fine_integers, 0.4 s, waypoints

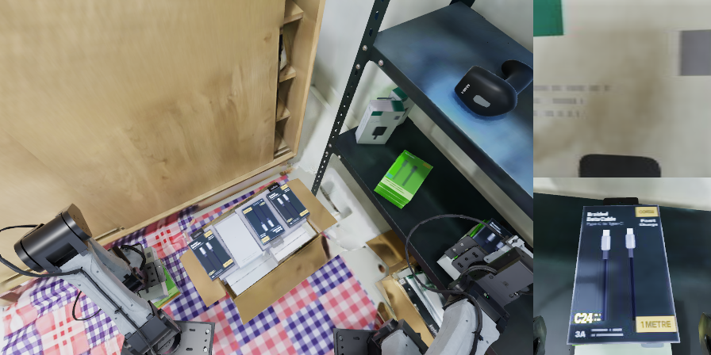R 188 -477 529, 50 -60 -62, -77 -64 0, 97. L 169 404 235, 27 16 -95, 43 -90 -4, 90. Camera -8 31 1226, 49 1 -87, 4 -100 2
18804,-47704,52867,22951,-10678,11144,9734,16902,40391,23492,-29321,-6506,-4536,8979

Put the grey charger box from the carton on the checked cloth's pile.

18804,-47705,52869,22947,-10666,11154,9820,17725,41390,14603,-27989,-9480,-4104,6722
